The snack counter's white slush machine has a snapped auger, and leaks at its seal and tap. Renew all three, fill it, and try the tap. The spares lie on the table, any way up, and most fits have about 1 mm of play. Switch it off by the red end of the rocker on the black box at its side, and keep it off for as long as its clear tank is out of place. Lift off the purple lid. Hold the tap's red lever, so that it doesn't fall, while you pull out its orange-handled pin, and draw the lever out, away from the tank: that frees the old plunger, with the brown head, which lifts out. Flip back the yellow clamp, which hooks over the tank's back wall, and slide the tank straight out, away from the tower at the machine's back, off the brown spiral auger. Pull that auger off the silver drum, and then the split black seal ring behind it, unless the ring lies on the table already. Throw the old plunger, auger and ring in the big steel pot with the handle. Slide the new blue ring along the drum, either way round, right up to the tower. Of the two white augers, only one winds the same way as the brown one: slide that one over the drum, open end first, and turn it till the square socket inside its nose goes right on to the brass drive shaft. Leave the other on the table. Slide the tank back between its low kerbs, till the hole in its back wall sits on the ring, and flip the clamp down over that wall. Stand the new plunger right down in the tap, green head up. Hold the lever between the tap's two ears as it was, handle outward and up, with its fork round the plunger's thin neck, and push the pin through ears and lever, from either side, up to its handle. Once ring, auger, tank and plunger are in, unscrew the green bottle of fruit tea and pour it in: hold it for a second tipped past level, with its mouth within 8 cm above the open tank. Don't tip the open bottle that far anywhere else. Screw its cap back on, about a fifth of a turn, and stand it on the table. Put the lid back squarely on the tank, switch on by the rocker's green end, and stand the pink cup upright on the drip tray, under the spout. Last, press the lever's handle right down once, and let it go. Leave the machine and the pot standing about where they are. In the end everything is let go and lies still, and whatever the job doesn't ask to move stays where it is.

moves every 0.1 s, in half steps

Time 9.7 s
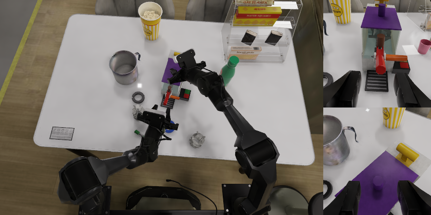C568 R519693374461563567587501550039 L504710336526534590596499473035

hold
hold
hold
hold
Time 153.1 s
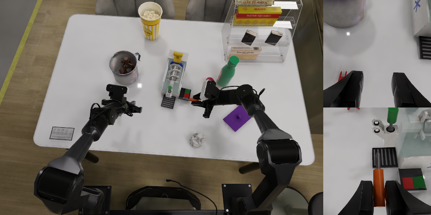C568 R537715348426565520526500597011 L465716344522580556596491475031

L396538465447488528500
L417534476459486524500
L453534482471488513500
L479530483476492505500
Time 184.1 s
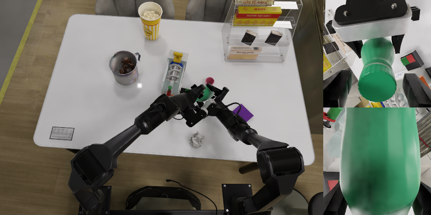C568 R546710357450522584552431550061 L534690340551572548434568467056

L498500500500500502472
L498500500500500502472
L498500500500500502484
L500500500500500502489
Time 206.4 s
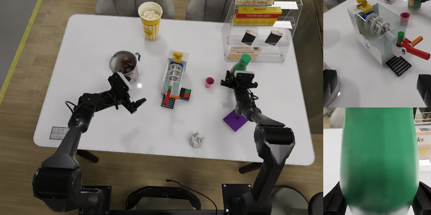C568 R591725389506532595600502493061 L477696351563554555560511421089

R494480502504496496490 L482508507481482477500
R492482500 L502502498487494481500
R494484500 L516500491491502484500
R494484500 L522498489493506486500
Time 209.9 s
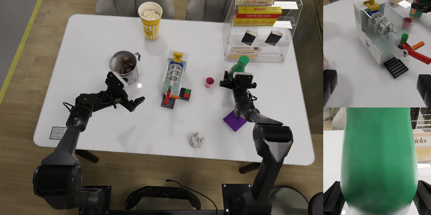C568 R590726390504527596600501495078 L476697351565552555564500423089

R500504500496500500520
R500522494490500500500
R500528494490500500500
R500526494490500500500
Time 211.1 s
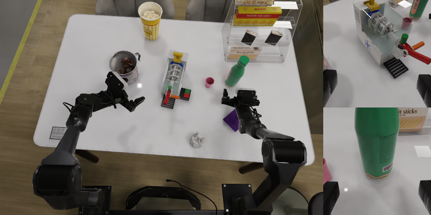C568 R589728362504546589600501495084 L476697351565552555564500423089

R517540345458506502479
R519528359464508502468
R520522371468508501478
R517516399476506501481
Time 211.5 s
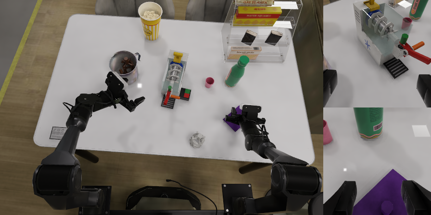C568 R591728343506558581600501492049 L476697351565552555564500423089

R516514419482504501491
R510518451486502501500
R505526472488502501500
R503532484488502501500
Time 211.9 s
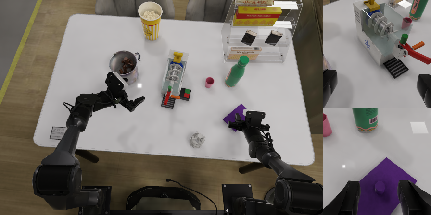C568 R592725334507560579600500491040 L476697351565552555564500423089

R503534486488502501500
R503532488488502501500
R503532488488502501500
R504530490490502500500
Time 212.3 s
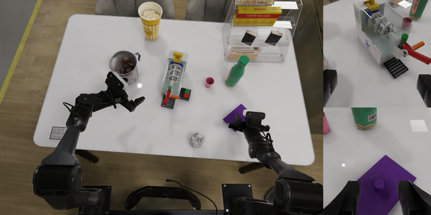C568 R593727334507562578600500490040 L476697351565552555564500423089

R502524492492500500500
R502516496
R502508498
hold
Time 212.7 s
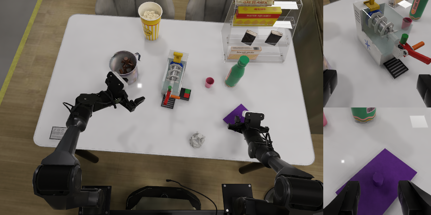C568 R593729333507564576600500490040 L476697351565552555564500423089

hold
hold
hold
R501514518502502502500
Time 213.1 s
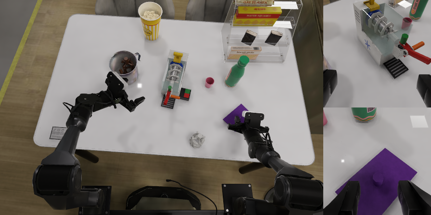C568 R593730333507565576600500491040 L476697351565552555564500423089

R504528534506502502500
R504534546508500502500
R506530550510500500500
R504526542506500500500
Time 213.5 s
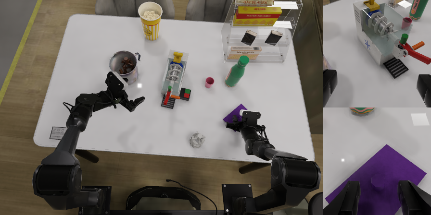C568 R594738337507565576600501490040 L476697351565552555564500423089

R504524534502500500500
R503510524
R501496518
R500492510
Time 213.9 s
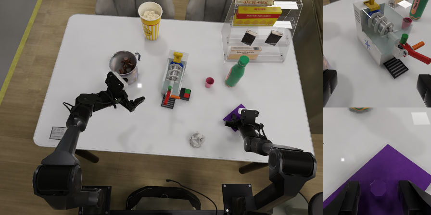C568 R594741340507565575600501490040 L476697351565552555564500423089

R500492508
R500492508
R500492508
R500492506
R500492506
R500492504
R500494504
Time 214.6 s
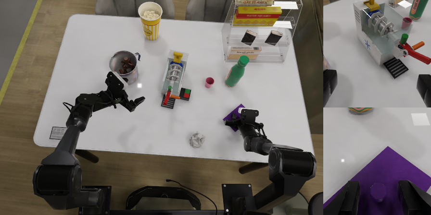C568 R594741340507565576600501490040 L476697351565552555564500423089

R500496502
R500496502
R500496502
hold
R500498500502500500467
R500498500502500500467
R496470500500500500480
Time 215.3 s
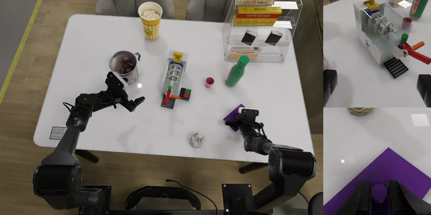C568 R594741341507564576600501490016 L476697351565552555564500423089

R490444498500498500492
R466408492500492500492
R443386489500486500492
R414384506500476500490
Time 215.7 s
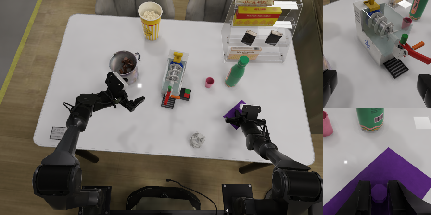C568 R589726340504564577600501494016 L476697351565552555564500423089

R399390527500472500490
R390400553502468500490
R387408569504468500490
R381416572502468500490
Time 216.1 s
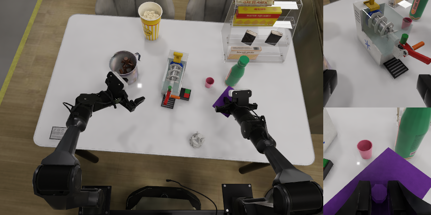C568 R571708350490562578599502511016 L476697351565552555564500423089

R379428568500470500490
R374436554498470500490
R372438546498470498490
R368434538500472496490
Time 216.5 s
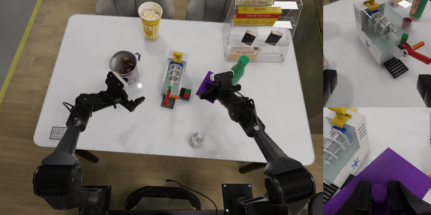C568 R551697360477562575596502528016 L476697351565552555564500423089

R365432532500472496490
R368442540500474496490
R372454548500474498490
R389480561500476496490
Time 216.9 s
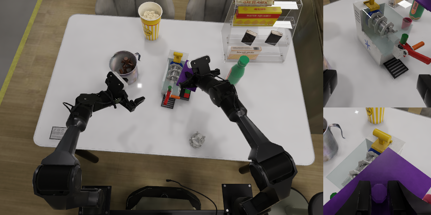C568 R529690369467563571591501541016 L476697351565552555564500423089

R405502569500478496490
R427516559500482498490
R442522549500484498490
R465502524502490500490
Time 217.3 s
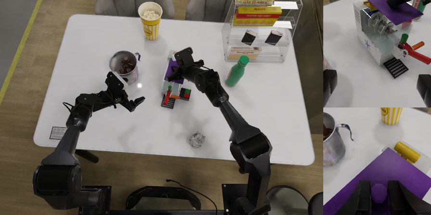C568 R518698379463566566587501549016 L476697351565552555564500423089

R480480507504494502490
R490462496506496504490
R492454494508498504490
R494456492508498504490
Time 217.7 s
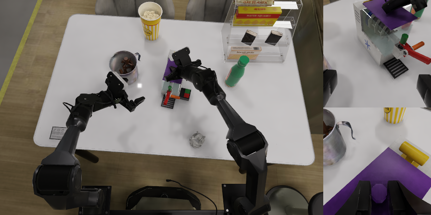C568 R516701380462567564586501551016 L476697351565552555564500423089

R494458492506498504490
R496460494506498504490
R500466496506500502490
R500478496
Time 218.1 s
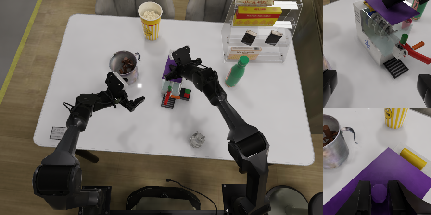C568 R515696380460564565586500551016 L476697351565552555564500423089

R500490498
hold
R502504502
R502504502
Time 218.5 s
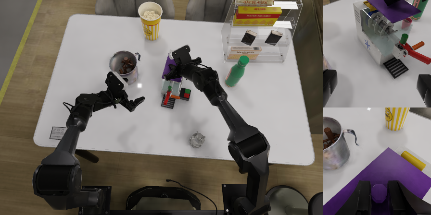C568 R515695379460564566586500552016 L476697351565552555564500423089

hold
hold
R498514504
R498522506500500502490
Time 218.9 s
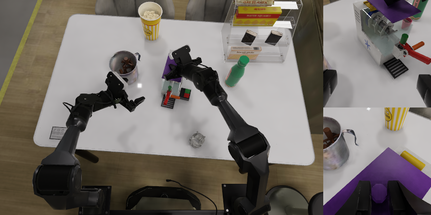C568 R515695379461564566586500551016 L476697351565552555564500423089

R498524506
R498530504
R498532502
R498534502498500498490
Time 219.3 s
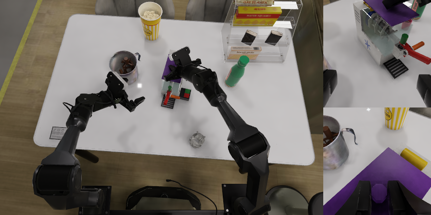C568 R515697380460564566586500551016 L476697351565552555564500423089

R498532500
R498532500496500498490
R498530500
R498524500
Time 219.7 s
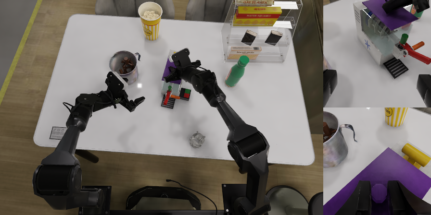C568 R515700379461564566586500551016 L476697351565552555564500423089

R498520500
R498516502
R496516502
R496516502
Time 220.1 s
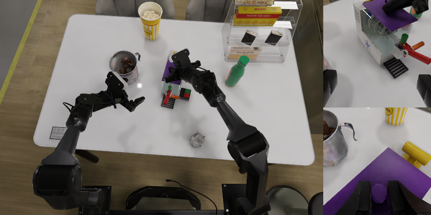C568 R515701379461565565586500551016 L476697351565552555564500423089

R498512500
R498508500
hold
hold
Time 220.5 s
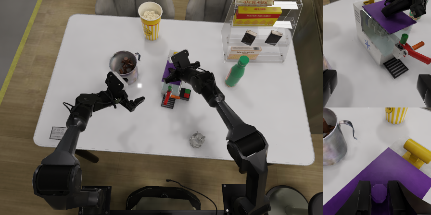C568 R515702380461565565586500551016 L476697351565552555564500423089

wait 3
R500502500
R500506500
R500510500498500500490
R500514500
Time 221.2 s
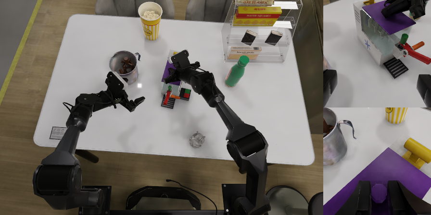C568 R515703380461565565586501551016 L476697351565552555564500423089

R500510498
R500506498
hold
hold
hold
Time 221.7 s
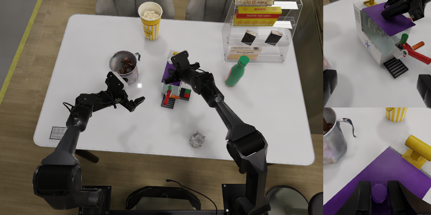C568 R515704380461566565586501551016 L476697351565552555564500423089

R500502500500498498519
R500502500500498498519
R500500500498500500514
hold
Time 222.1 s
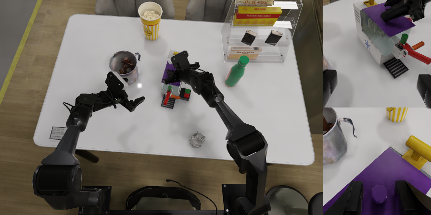C568 R515704380461565565586500551033 L476697351565552555564500423089

hold
hold
R502506498
R511492483496500498500
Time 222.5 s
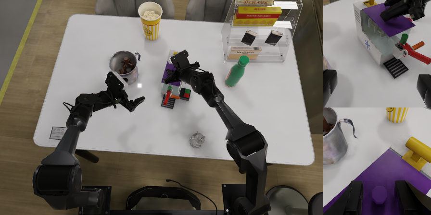C568 R515704379461566565586500551033 L476697351565552555564500423089

R523478471492500496500
R534456448492498496500
R539436436494496496500
R554432415492492498500
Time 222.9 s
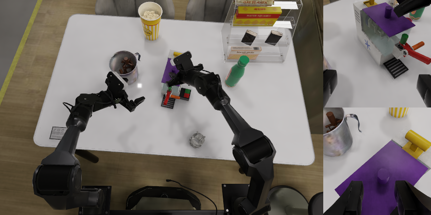C568 R518697371460569561585502553033 L476697351565552555564500423089

R566440403488486497500
R570486411482474497500
R567528425478466497500
R552558450478464499500
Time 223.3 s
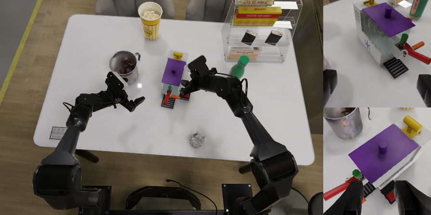C568 R529691359453573551577505563033 L476697351565552555564500423089

R536568466478468499500
R525576481478468501500
R519592487476466503500
R512618507474464503482
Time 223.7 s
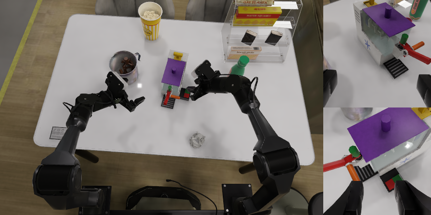C568 R534700358447576538566509575029 L476697351565552555564500423089

R501630526476464503482
R490622549484474503480
R485610561492482500489
R487586559498490500491
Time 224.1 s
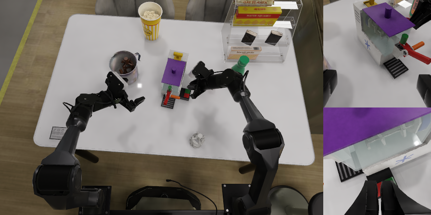C568 R534719368445578529557510582001 L476697351565552555564500423089

R493566556500496498500
R495540528
R494520504494496502500
R493510488492496504500
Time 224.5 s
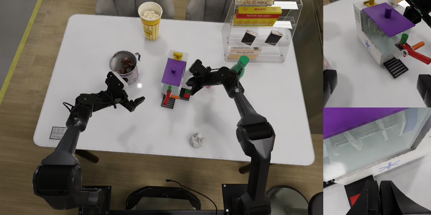C568 R534725375446578531557506582000 L476697351565552555564500423089

R493504484492496504500
R493504482492496504500
R493504482490496504500
R493504482492496504500
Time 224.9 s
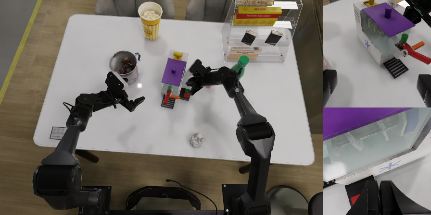C568 R534725375446578530556507582000 L476697351565552555564500423089

R495504486492498504500
R498504492
R500504494
R502504496
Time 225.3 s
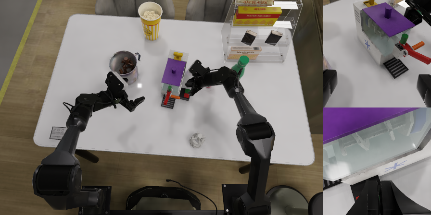C568 R533725374444578528555510583000 L476697351565552555564500423089

R502504498
hold
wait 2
R506524504500502498500
R512548509502504498500
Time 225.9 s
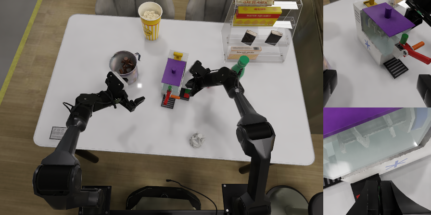C568 R533727373444579527556511582000 L476697351565552555564500423089

R512564509
R510568510
R504558506502502498500
R498550504
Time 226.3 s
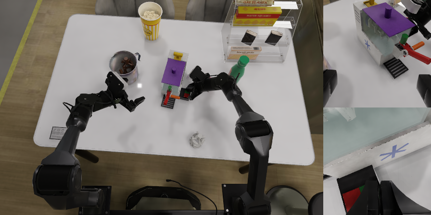C568 R535736374445579528557511581000 L476697351565552555564500423089

R498534502
R498526500
R500526496
R500526494
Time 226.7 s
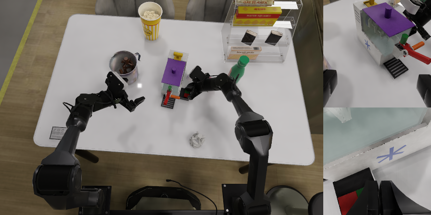C568 R534737375444577530558510581000 L476697351565552555564500423089

R500524494
R502522494
R502504490496496498500
R501486488494496498500
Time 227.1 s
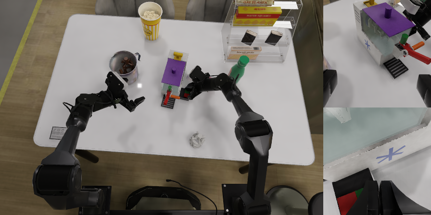C568 R534737375445577531558509581000 L476697351565552555564500423089

R499466488494496498500
R500448490
R500438492498498500500
R498426500504500500500
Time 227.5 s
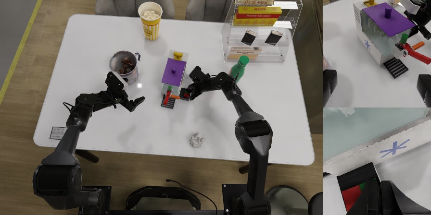C568 R535737373446580526557512581000 L476697351565552555564500423089

R496426506508500502500
R494430508508500504500
R494438508508500504500
R494442508508500504500
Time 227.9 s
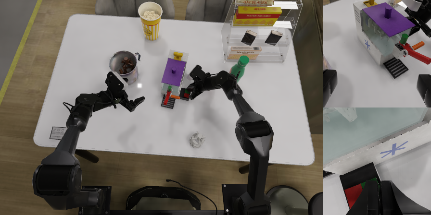C568 R536735373447581526557512581000 L476697351565552555564500423089

R494444508508500504500
R494444508508500506500
R494452506508500504500
R496470504
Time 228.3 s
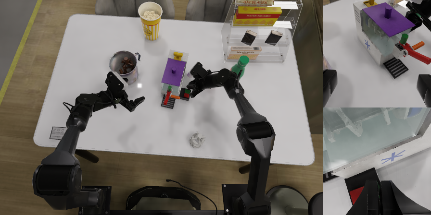C568 R535729374446579528557510582000 L476697351565552555564500423089

R496486502
hold
hold
hold
R516494505506518502500
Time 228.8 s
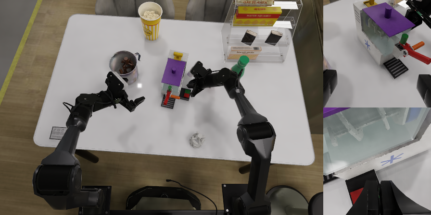C568 R535728374446579529557509582000 L476697351565552555564500423089

R535486510514534501500
R555480511520552501500
R565474513526564501500
R577482510526570501514
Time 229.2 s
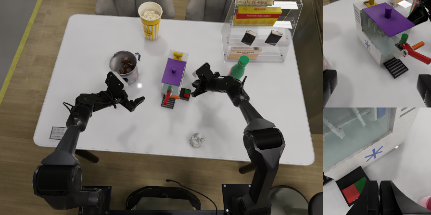C568 R543724374456575549577503564001 L476697351565552555564500423089

R582490508528572499508
R570506503524566501537
R554516497524560503531
R562514507532560499540
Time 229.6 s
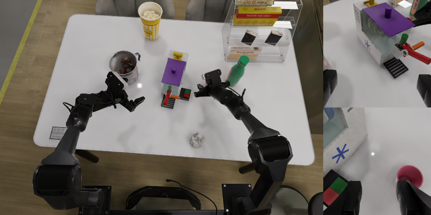C568 R553725372476568569595500532043 L476697351565552555564500423089

R579504520540566492527
R567498519532558499517
R547496510522548507505
R524502503512526503500
